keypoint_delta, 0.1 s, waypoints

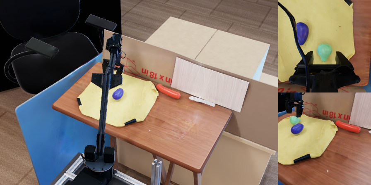R -112 927 1152, -16 94 -29, -89 0 46, 51. Camera 987, 0 67 75, 100 0 0

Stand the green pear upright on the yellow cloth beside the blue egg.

R501528505494492480486492484
